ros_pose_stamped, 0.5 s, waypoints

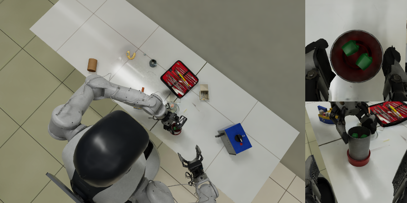R 268 -263 158, 47 88 -10, 88 -47 0, 104. L 330 -149 88, 3 -75 -66, -99 -9 6, 67. Camera 172 -92 1348, 15 12 -98, 64 -77 0
right_pose: {position: {x: 0.2678, y: -0.2633, z: 0.1580}, orientation: {x: -0.636, y: -0.380, z: -0.576, w: 0.346}}
right_gripper: {position: 0.1039}
left_pose: {position: {x: 0.3304, y: -0.1486, z: 0.0878}, orientation: {x: 0.679, y: -0.607, z: 0.286, w: 0.297}}
left_gripper: {position: 0.0672}

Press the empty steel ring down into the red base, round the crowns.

right_pose: {position: {x: 0.2682, y: -0.2626, z: 0.1581}, orientation: {x: -0.635, y: -0.384, z: -0.573, w: 0.347}}
right_gripper: {position: 0.1048}
left_pose: {position: {x: 0.3274, y: -0.1511, z: 0.0818}, orientation: {x: 0.679, y: -0.624, z: 0.283, w: 0.263}}
left_gripper: {position: 0.0262}
